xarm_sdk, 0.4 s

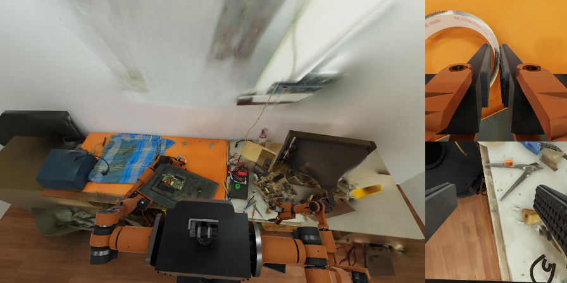R 269 -379 136, 11 45 -89, 97 -23 0, 67. L 682 267 28, 41 -40 -82, -69 -72 0, 7. Camera -111 -28 1351, 62 4 -78, 6 -100 0
right.set_servo_cartesian([269.0, -379.0, 135.6, 179.8, -27.6, 76.8])
right.set_gripper_position(786)
left.set_servo_cartesian([681.5, 267.3, 27.5, 179.7, -34.6, -43.8])
left.set_gripper_position(83)

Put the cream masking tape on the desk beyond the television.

right.set_servo_cartesian([269.0, -378.9, 135.6, 179.8, -27.6, 76.8])
right.set_gripper_position(793)
left.set_servo_cartesian([680.5, 268.0, 16.5, 179.2, -35.0, -43.6])
left.set_gripper_position(0)
